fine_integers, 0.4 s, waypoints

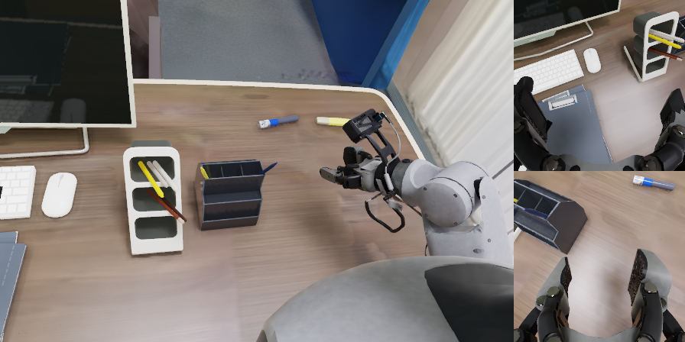R 449 -150 218, 68 42 -61, 49 -87 -5, 66. L 354 448 365, 76 -32 -56, -36 -93 3, 121. Camera 20 205 835, 55 -25 -80, -18 -97 18
44873,-14985,21784,-25199,-6229,-12261,6577,35389,44818,36507,25724,-4649,13541,12060

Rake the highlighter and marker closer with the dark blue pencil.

44462,-9424,21798,-24745,-6955,-11788,5230,35390,44818,36507,25724,-4649,13541,12060
